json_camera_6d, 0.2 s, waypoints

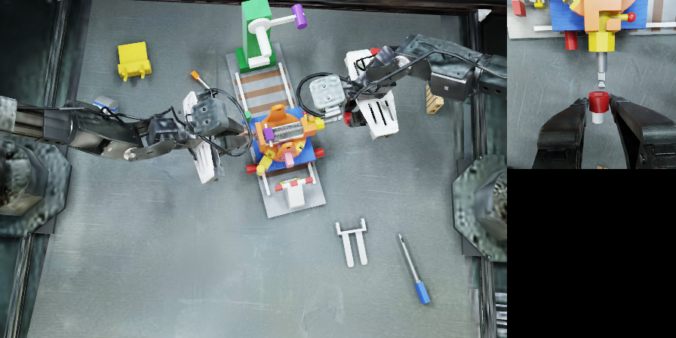R 177 -94 900, -24 31 92, -25 -94 25, 19. L -7 -58 874, 86 -8 51, -24 -94 25, 0. Camera 948, 1 -25 -97
{"right": {"position": [0.177, -0.094, 0.900], "rotation": [-0.938, 0.171, -0.303, -0.251, -0.935, 0.250], "gripper": 0.019}, "left": {"position": [-0.007, -0.058, 0.874], "rotation": [-0.454, 0.339, 0.824, -0.240, -0.937, 0.254], "gripper": 0.000}}

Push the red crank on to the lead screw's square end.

{"right": {"position": [0.173, -0.097, 0.897], "rotation": [-0.937, 0.165, -0.309, -0.245, -0.939, 0.242], "gripper": 0.000}, "left": {"position": [-0.007, -0.058, 0.874], "rotation": [-0.454, 0.339, 0.824, -0.241, -0.937, 0.254], "gripper": 0.000}}
